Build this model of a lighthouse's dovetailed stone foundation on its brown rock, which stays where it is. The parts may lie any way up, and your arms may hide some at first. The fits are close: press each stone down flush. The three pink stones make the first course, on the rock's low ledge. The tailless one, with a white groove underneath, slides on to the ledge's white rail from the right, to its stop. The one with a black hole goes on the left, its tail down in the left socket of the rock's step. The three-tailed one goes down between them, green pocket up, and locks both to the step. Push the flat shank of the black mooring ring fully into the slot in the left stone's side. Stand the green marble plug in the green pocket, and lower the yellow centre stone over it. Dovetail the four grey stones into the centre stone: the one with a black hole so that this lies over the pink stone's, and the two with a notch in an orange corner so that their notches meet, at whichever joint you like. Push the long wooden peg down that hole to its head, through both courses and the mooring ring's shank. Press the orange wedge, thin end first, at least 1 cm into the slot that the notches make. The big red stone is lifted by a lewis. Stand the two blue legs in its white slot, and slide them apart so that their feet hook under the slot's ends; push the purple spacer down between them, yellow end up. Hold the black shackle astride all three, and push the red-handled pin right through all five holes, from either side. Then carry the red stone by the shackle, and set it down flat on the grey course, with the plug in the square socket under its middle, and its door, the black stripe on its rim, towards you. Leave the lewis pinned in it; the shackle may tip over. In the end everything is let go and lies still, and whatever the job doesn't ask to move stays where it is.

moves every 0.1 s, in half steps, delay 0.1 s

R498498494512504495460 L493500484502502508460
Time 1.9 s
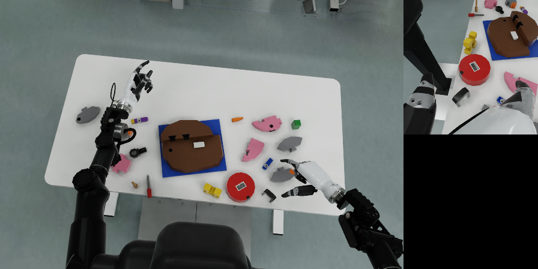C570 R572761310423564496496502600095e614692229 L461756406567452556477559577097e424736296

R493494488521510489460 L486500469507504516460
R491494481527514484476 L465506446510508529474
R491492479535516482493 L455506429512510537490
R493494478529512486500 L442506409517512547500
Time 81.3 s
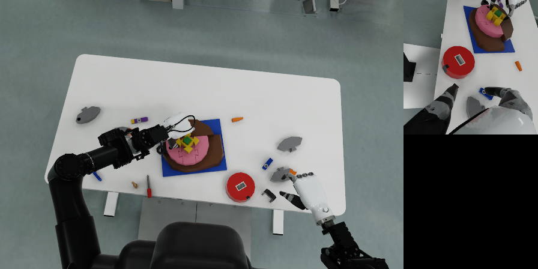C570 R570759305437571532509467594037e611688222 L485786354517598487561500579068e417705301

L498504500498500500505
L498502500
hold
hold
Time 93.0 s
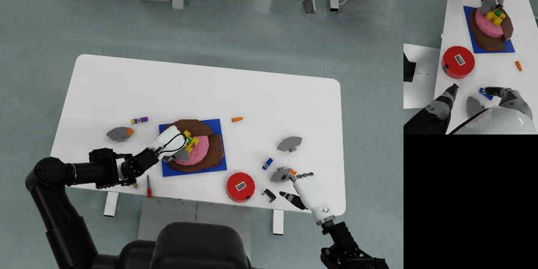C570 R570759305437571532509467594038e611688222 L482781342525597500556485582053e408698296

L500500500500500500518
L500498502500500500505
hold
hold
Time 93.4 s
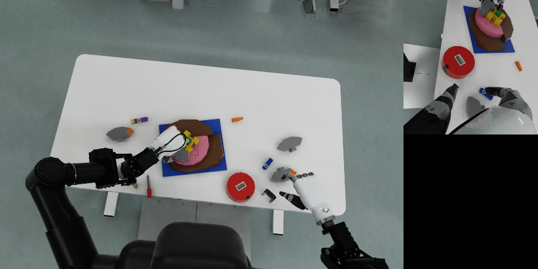C570 R570759305437571532509467594038e611688222 L481781341525597500556486582066e408698296

hold
L494488492
L489478485
L485492481
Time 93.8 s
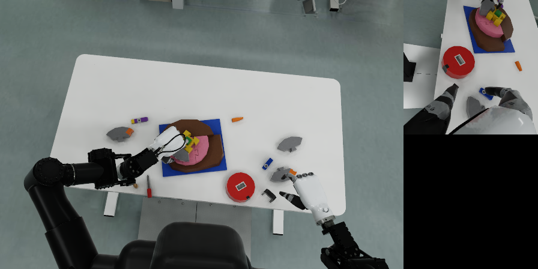C570 R570759305437571532509467594038e611688222 L481780341525597499556486582066e407698296

L485510483
L489524487
L494526494
L498526498
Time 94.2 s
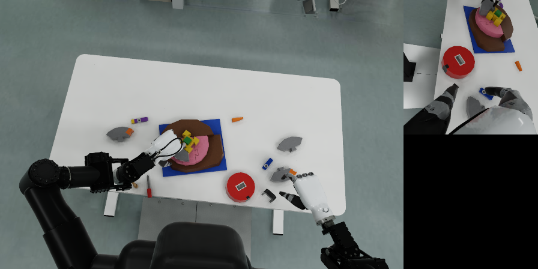C570 R570759305437571532509467594038e611688222 L479781338525597500556486582066e405697295

L498526498
L498516498
L496510496
L496508496
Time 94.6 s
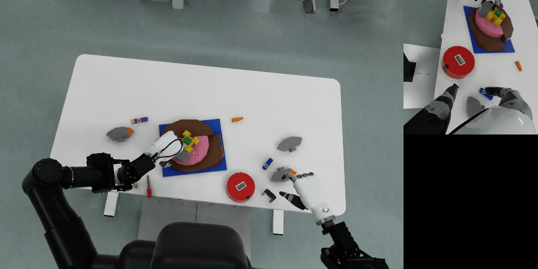C570 R570759305437571532509467594038e611688222 L479784338526597501556485581066e406699295

L496508496
L496508496
L496508496
L496508496
L496508496
L496508496
L496508496
L496508496
L496508496
L496508496
L496496494
L496482494
L498474498
L500470502
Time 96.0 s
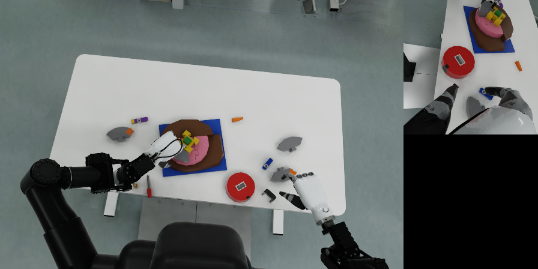C570 R570759305437571532509467594038e611688222 L479782337525597499556486582067e405698295

L500476500
L500480500
L500488500
L500494502
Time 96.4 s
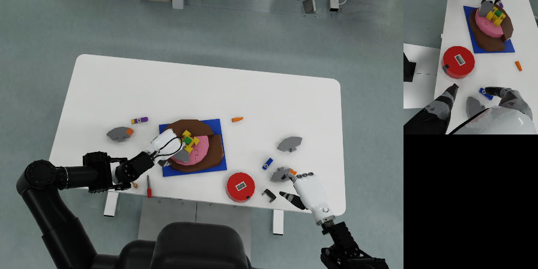C570 R570759305437571532509467594038e611688222 L479778337525597500556486582067e404695294

hold
hold
hold
L482502507498494498500
L465504514496488498500
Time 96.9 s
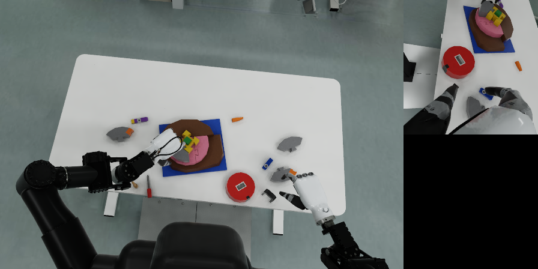C570 R570759305437571532509467594038e611688222 L478777337525597500556486582067e403695293

L433510524490478497500
L414516531486470495500
L390518543484460493500
L379518546481458491500
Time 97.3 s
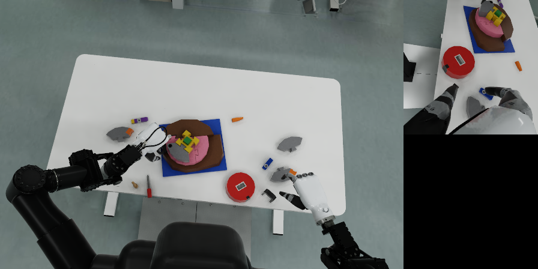C570 R570759305437571532509467594038e611688222 L465779343529596496540492591067e398695289

L371518550482456493500
L371520548482454493500
L377520546484458493500
L380520544484460495500
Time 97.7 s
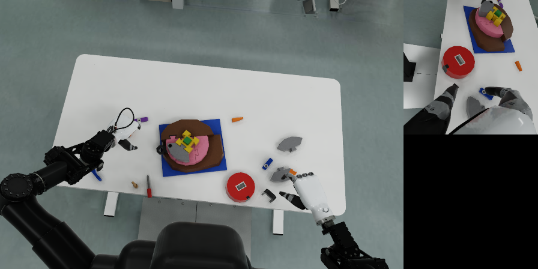C570 R570759305437571532509467594038e611688222 L443782352536593494513502599067e392696284

L402516536486466495500
L422512531490472495500
L453520519492482497500
L477528511494488498500
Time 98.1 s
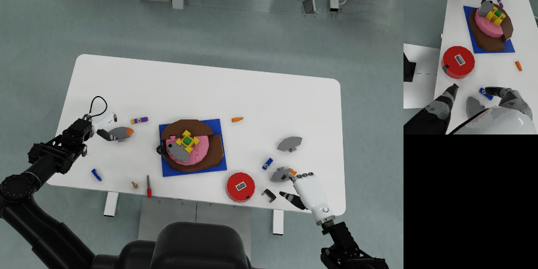C570 R570759305437571532509467594038e611688222 L421785360542591494487513598067e391699284

L498528502
L506524498
L506514498
L500506498
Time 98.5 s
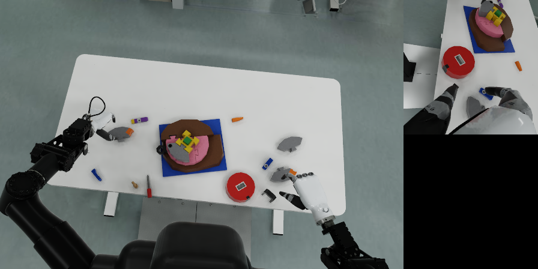C570 R570759305437571532509467594038e611688222 L420790361543590494483515597067e392701285

L498502500
hold
L504516500
L510528499
L512532495
